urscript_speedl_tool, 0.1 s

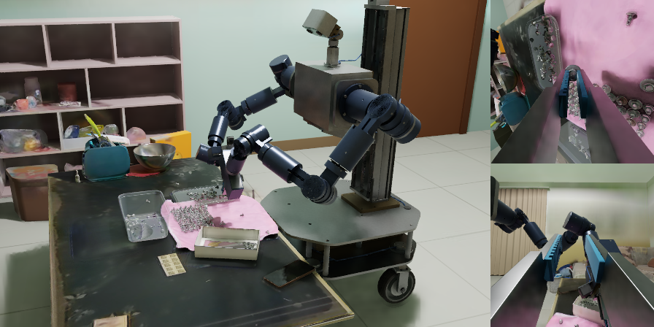R -28 593 1816, 28 -47 -84, -95 0 -31, 26. L -77 744 1747, -22 76 61, 23 65 -73, 9. Camera 848, 0 34 94, 100 0 0

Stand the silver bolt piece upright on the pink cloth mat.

speedl(in_tool([0.000, 0.000, 0.000, 0.00, 0.00, 0.00]), a=5) # right
rq_move(181) # right
speedl(in_tool([-0.036, 0.098, 0.119, -0.92, -0.03, -0.80]), a=5) # left
rq_move(255) # left
